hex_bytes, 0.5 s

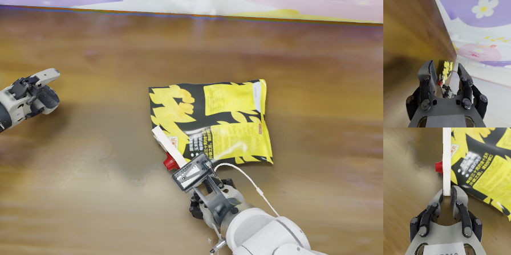R 10 1027 208, -46 66 59, 79 1 62, 16. L -254 943 379, 64 39 66, 28 -92 28, 52. Camera 1055, 0 96 30, 100 0 0

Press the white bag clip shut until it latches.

7F680581F8038887FBFFF4DD7617F577D74F84995A
